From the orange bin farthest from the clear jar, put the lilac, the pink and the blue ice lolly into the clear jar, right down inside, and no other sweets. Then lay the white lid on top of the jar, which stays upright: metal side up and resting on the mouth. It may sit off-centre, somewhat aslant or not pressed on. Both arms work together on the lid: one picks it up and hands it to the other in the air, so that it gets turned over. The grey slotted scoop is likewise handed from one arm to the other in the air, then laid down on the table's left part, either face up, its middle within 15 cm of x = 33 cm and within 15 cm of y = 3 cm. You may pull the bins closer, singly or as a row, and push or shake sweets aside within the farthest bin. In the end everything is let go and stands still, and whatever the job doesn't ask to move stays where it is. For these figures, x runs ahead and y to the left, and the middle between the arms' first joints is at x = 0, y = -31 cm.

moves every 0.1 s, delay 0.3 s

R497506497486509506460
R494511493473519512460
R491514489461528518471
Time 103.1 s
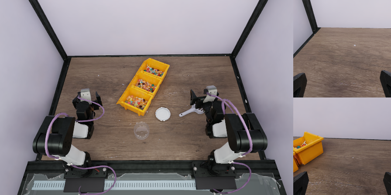C559 R565706386480511597598506519081 L415713384479523595598504520088

R497520487454534520495
R507543482444539520500
R509560474436541520500
R507558467435542520500
R504551463436542520500
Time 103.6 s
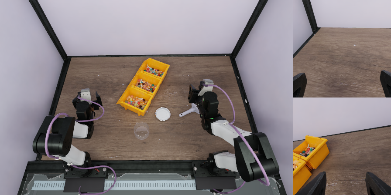C559 R557701387493535593596527497045 L415713384479523595598504520088

R503545458437542520500
R502541454438541519500
R499537449440539520500
R497532449441538520500
R499521454455529514500
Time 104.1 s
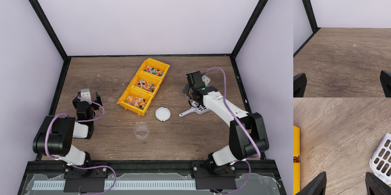C559 R554713386508586550576528441045 L415713384479523595598504520088

R499511460470519509500
R499503465482510504500
R500498476489506502500
R500497484493504501500
R501497487495503500500
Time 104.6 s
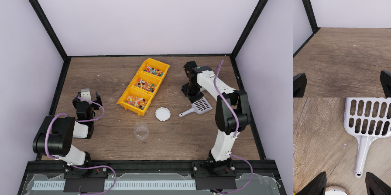C559 R553722377501600505550504413045 L415713384479523595598504520088

R501497491496502500500
R501497494
R501497498
R500498500
R500498501
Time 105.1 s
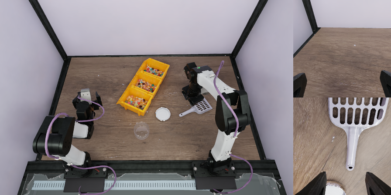C559 R553721373500600498547498412045 L415713384479523595598504520088

R500499502
R500499502
R500499502
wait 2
R502512500
R504525498501501500500
R506537496501502500500
R507544495501503500500
R507542500502503500500
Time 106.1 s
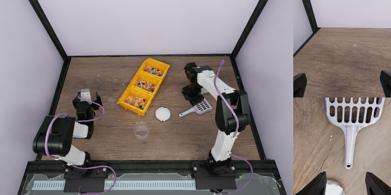C559 R553723373500600498547498412045 L415713384479523595598504520088

R505540503503504500500
R504537504502503500500
R504537502
R503529501
R503521500
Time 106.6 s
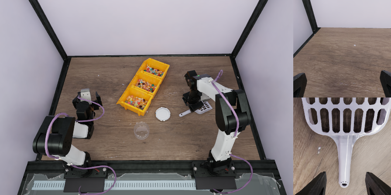C559 R555734371500600499544499410045 L415713384479523595598504520088

R503515499
R503513497
R504513496497501499500
R504513495497501499500
R504512495497501499500
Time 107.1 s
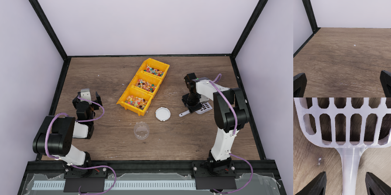C559 R555738372500600501544501410045 L415713384479523595598504520088

R502509495
R501504498
hold
hold
R500501500500500500460
